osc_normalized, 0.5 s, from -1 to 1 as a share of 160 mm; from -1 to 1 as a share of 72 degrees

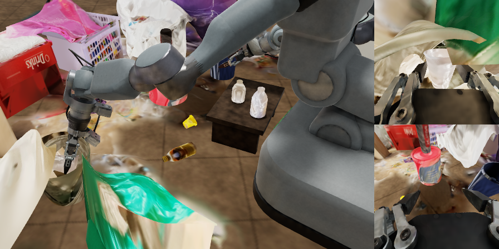R 415 -220 212, 80 10 -60, 13 -99 1, 101. L 540 557 127, 11 41 -90, -72 66 22, 65. Camera -255 994 928, 46 -65 -61, -81 -58 0

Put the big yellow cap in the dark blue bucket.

[0.000, 0.000, 0.000, 0.000, 0.000, 0.000, -1.00, -0.004, -0.012, 0.039, 0.000, 0.000, 0.000, -0.50]
